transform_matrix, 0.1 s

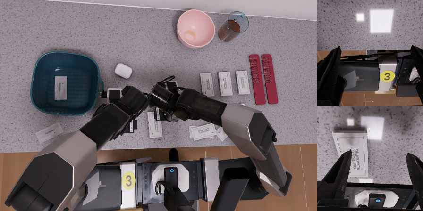R 230 17 48, 0 0 -100, 4 -100 0, 71. L 192 197 108, 1 0 -100, 0 -100 0, 93. Camera 152 197 857, 14 -18 -97, -2 -98 18
right matrix: 0.999 0.044 -0.003 0.230 0.044 -0.999 -0.002 0.017 -0.003 0.002 -1.000 0.048; gripper: 0.071
left matrix: 1.000 0.005 0.013 0.192 0.005 -1.000 -0.001 0.197 0.013 0.001 -1.000 0.108; gripper: 0.093

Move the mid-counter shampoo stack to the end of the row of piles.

right matrix: 0.998 0.060 -0.002 0.211 0.060 -0.998 -0.005 0.042 -0.002 0.005 -1.000 0.041
left matrix: 1.000 0.016 0.007 0.189 0.016 -1.000 -0.003 0.215 0.007 0.003 -1.000 0.114; gripper: 0.094
